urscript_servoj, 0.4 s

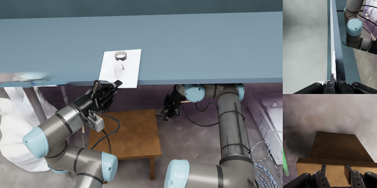R joints 64 -78 78 -79 -65 -113, 589 -257 344, 4 46 -89, -99 10 0, 40. L joints 58 -102 99 -177 -116 -90, 470 -34 718, 53 -85 0, 1 0 -100, 5. Camera -109 38 1233, 69 -18 -70, -28 -96 -3
servoj([1.1091, -1.3686, 1.3599, -1.3853, -1.1279, -1.9662]) # right
rq_move(140) # right
servoj([1.0171, -1.7746, 1.7261, -3.0957, -2.0279, -1.5645]) # left
rq_move(240) # left

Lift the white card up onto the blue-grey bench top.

rq_move(141) # right
servoj([1.0157, -1.7743, 1.7304, -3.0968, -2.0286, -1.5656]) # left
rq_move(242) # left
